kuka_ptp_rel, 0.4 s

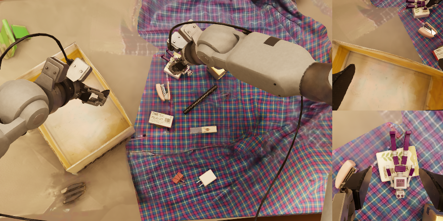R joints 14 70 -87 66 92 -35 0, 570 -11 78, 20 25 -95, 75 -66 -2, 63. L joints 3 -19 53 -114 -81 40 -10, 463 215 227, 41 -29 -87, -57 -82 0, 100. Camera 146 28 1238, 23 0 -97, -1 -100 0

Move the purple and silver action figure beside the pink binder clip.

R: PTP_REL {A1 1.46, A2 1.75, A3 -3.56, A4 -1.33, A5 1.84, A6 1.21, A7 -1.22}
L: PTP_REL {A1 -5.08, A2 0.10, A3 5.77, A4 0.00, A5 -1.26, A6 -1.56, A7 -0.31}
